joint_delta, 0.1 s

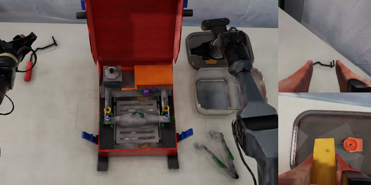R joints 16 152 -137 2 54 0, 609 -217 46, 44 5 -90, 11 -99 0, 33. L joints 8 117 -77 13 -1 -45, 557 382 154, 84 12 -53, 40 -80 45, 40. Camera -5 5 985, 44 1 -90, 3 -100 0

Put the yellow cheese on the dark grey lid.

R502502502501490498493 L522528543585413564501
